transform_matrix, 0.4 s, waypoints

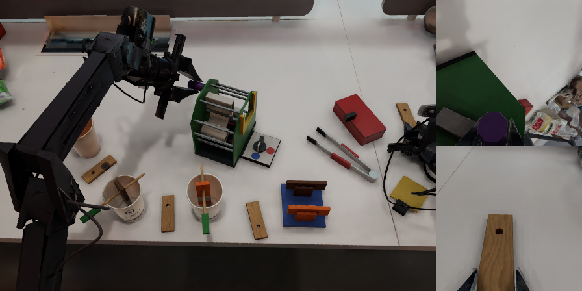R 552 -404 9, 94 7 -35, 7 -100 0, 25. L 570 97 128, 37 -59 -72, 74 -29 61, 18. Camera 8 8 711, 57 5 -82, 4 -100 -4
right matrix: 0.346 0.071 0.935 0.552 0.027 -0.997 0.066 -0.404 0.938 0.002 -0.347 0.009; gripper: 0.025
left matrix: 0.566 0.738 0.367 0.570 0.756 -0.286 -0.589 0.097 -0.330 0.611 -0.720 0.128; gripper: 0.018

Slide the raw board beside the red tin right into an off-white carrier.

right matrix: 0.400 0.129 0.907 0.546 -0.034 -0.987 0.156 -0.384 0.916 -0.093 -0.391 0.052; gripper: 0.000
left matrix: 0.564 0.744 0.358 0.572 0.754 -0.288 -0.590 0.096 -0.336 0.603 -0.724 0.128; gripper: 0.006
